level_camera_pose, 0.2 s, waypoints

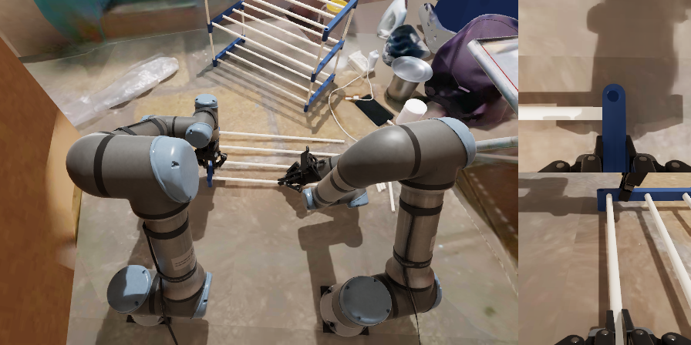R 98 973 564, -82 57 4, 5 0 100, 10. L -185 965 610, -6 96 -26, -100 -5 5, 21. Camera 1004, 1 85 53, 100 -1 0
R524743391418557504505500600010 L454741402494596474400495505021

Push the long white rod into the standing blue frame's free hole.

R523743391418557504505499600000 L454741402494596474400495505000
